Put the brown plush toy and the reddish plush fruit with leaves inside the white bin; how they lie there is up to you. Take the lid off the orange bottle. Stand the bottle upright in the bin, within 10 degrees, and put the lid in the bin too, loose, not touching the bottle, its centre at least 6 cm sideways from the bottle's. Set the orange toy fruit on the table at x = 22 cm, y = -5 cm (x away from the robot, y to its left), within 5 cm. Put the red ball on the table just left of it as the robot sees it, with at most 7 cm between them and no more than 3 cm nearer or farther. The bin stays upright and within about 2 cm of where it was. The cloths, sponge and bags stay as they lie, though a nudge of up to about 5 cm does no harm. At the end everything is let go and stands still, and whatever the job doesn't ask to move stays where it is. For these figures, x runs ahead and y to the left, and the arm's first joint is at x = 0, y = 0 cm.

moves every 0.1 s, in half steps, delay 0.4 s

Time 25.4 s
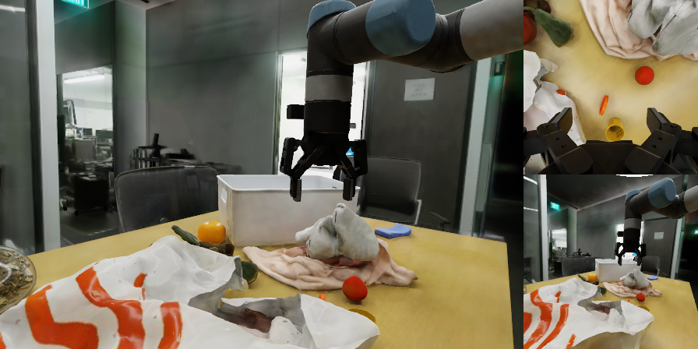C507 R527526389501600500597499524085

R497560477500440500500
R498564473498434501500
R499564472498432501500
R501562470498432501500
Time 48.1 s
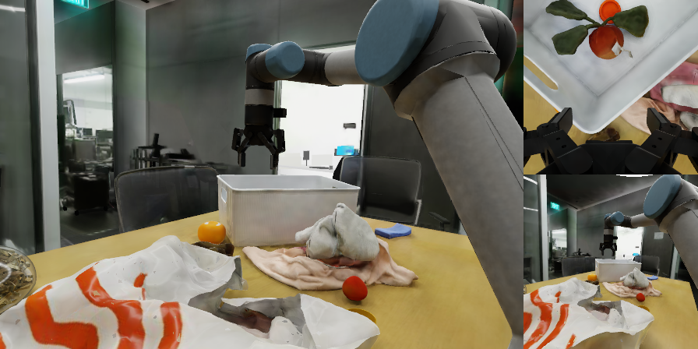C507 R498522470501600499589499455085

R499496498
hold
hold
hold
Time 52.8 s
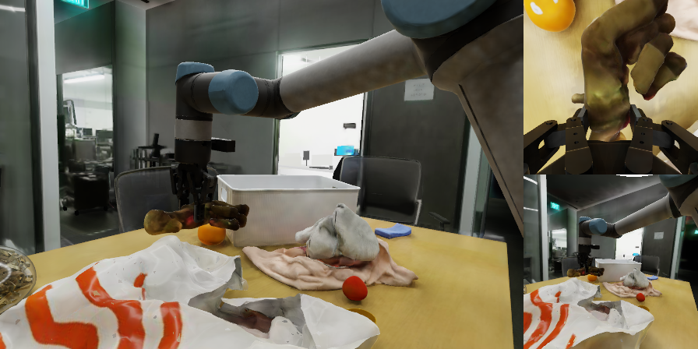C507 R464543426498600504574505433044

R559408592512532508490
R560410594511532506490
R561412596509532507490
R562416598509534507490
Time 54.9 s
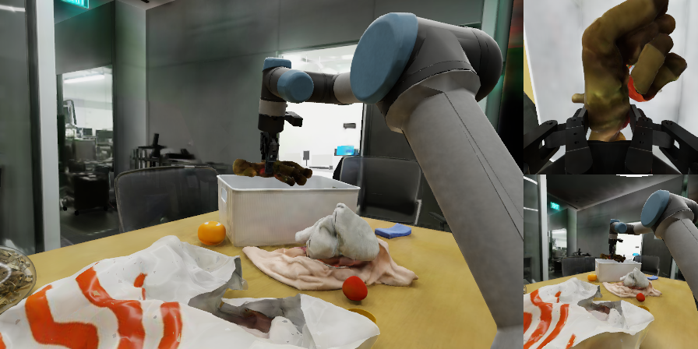C507 R505523500494597525522525406043

R516526519
hold
hold
hold
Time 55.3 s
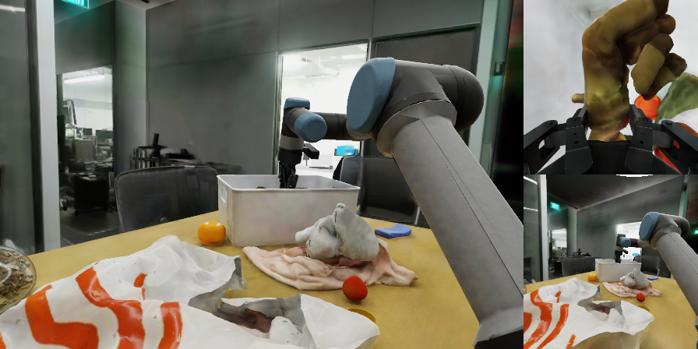C507 R522548522494597524523525406043

hold
hold
hold
R500510500
R500522500
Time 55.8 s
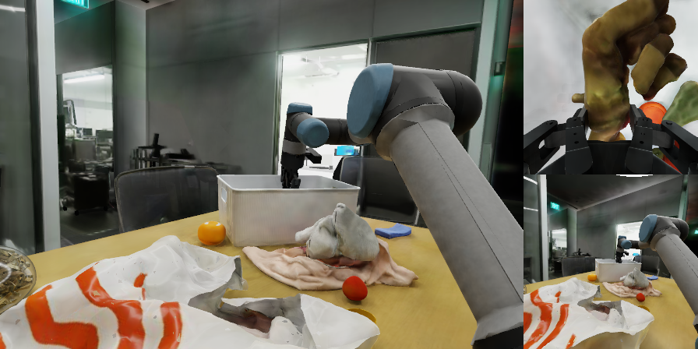C507 R523550523493597524523525406043

R500532500503500501490
R500536500
R500538500
R500532500
R500528500
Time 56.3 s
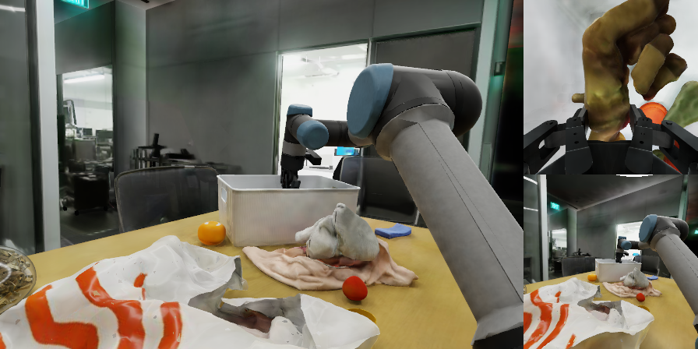C507 R523552523493597524523525406043

R500522500
R500514500500500500523
R499508498500500500523
R501504497498500501523
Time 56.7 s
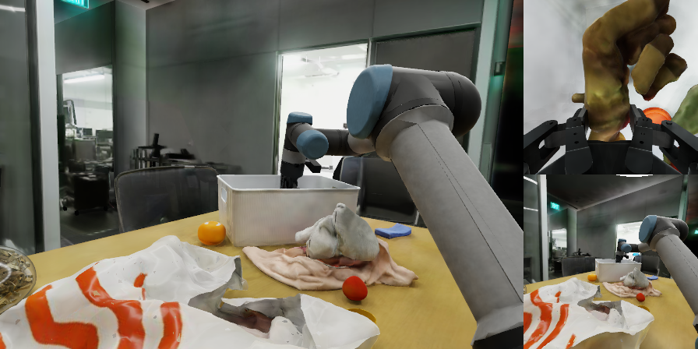C507 R523558523492596526523527406043

R501502497498500501515
R502486495
R503472490
R484448472
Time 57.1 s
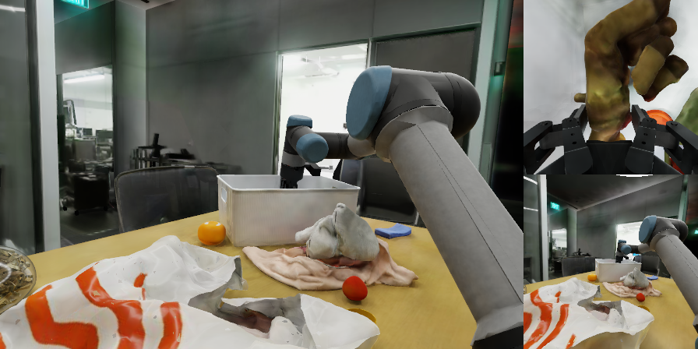C507 R523559523492596526523527406056

R466434458501498497500
R441422440
R432418433500498496500
R424418425
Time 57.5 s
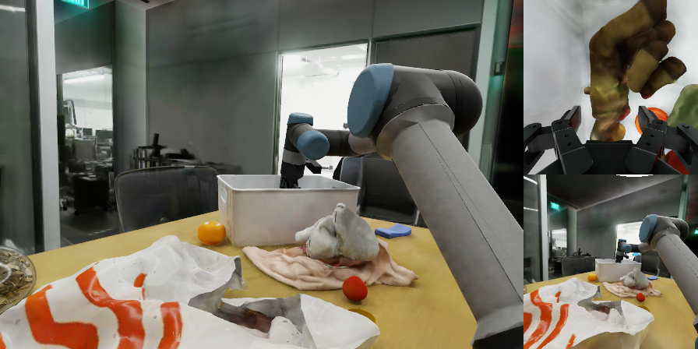C507 R523557522492596525523526406065

R424420425498498496500
R424422425500496496519
R422422426500496496519
R421422424500498496517
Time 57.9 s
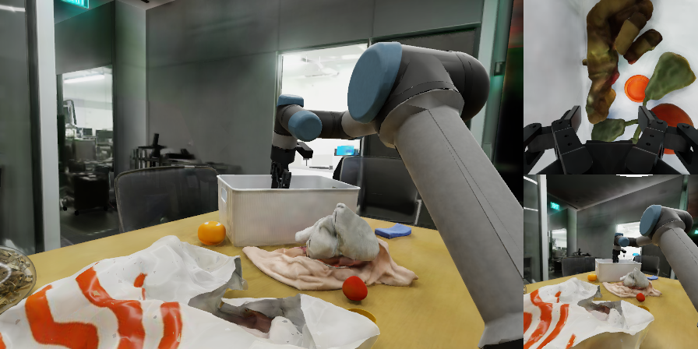C507 R514545514493597525524526406065

R422420426500498496506
R422420426
R422420426
R421422424501498497500
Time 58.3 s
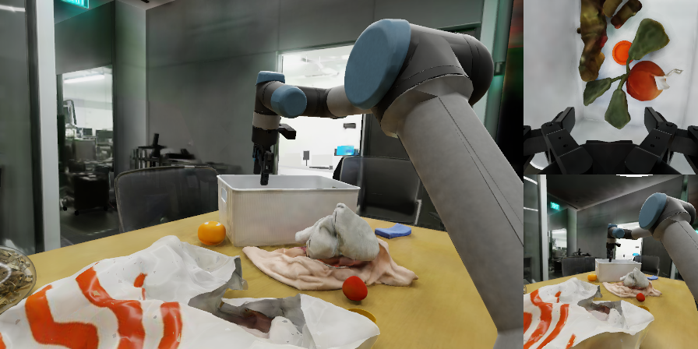C507 R498531499494597524526525407082

R422422426
R426428431500496496500
R431438437
R461466462
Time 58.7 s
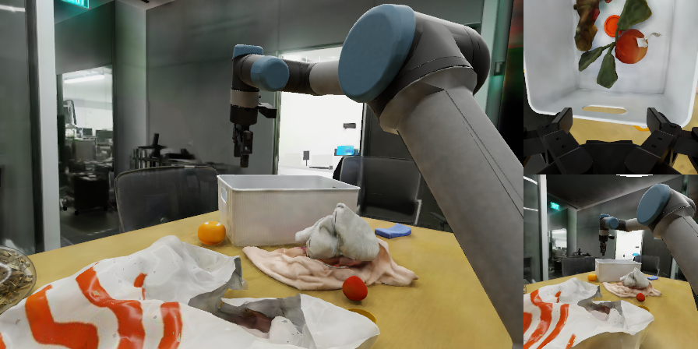C507 R486519487495597524527524407084

R485488485
R503504501
hold
hold
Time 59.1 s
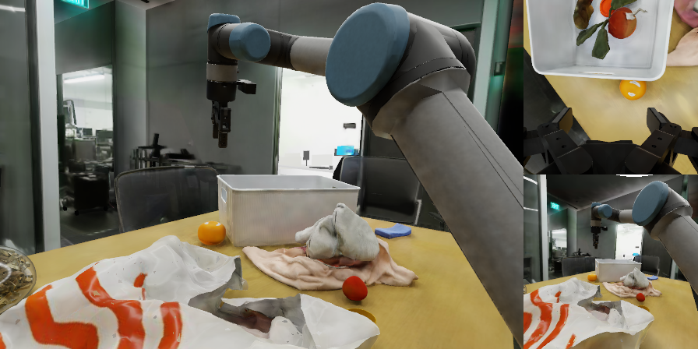C507 R471505474496597524530524408084

hold
hold
hold
R492566501498488486500
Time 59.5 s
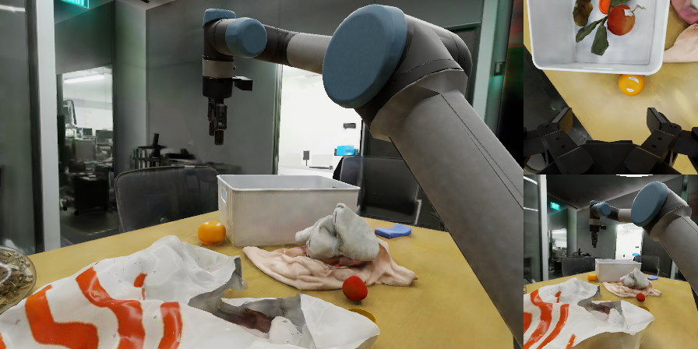C507 R470504473496597524530524408084

R479708496494462455500
R478832477489436427500
R486750476491450445500
R498668473491464463500
R499560487497486488500
